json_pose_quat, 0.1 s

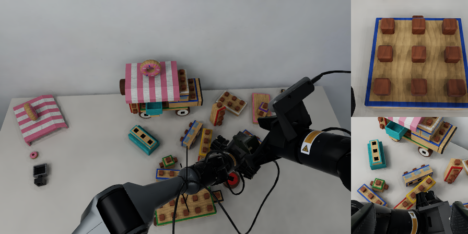R 264 -148 341, 62 39 -68, 55 -84 2, 61. L 348 -199 52, 48 -51 -71, -73 -68 -1, 99. Camera 14 15 800, 54 -3 -84, -5 -100 0
{"right": {"position": [0.264, -0.148, 0.341], "rotation": [0.107, -0.878, -0.267, -0.383], "gripper": 0.061}, "left": {"position": [0.348, -0.199, 0.052], "rotation": [0.150, 0.847, -0.370, 0.351], "gripper": 0.099}}

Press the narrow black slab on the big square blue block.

{"right": {"position": [0.265, -0.148, 0.341]}, "left": {"position": [0.343, -0.202, 0.055], "rotation": [0.113, 0.853, -0.353, 0.368]}}
